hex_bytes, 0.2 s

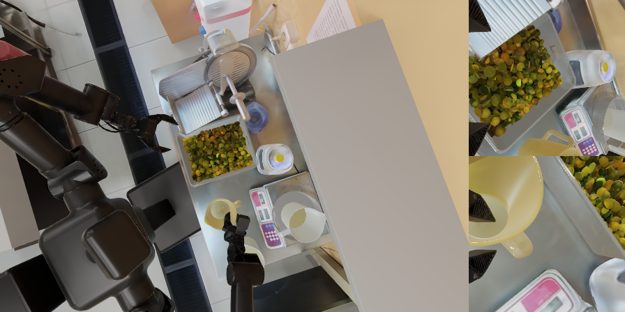R -11 1199 -229, -6 92 40, 95 17 -26, 35. L -253 1047 130, 66 73 -18, -26 0 -96, 103. Camera 1362, 0 100 5, 100 0 0

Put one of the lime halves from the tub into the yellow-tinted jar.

8FB7B86557FC8007E3A71800800800800800800001
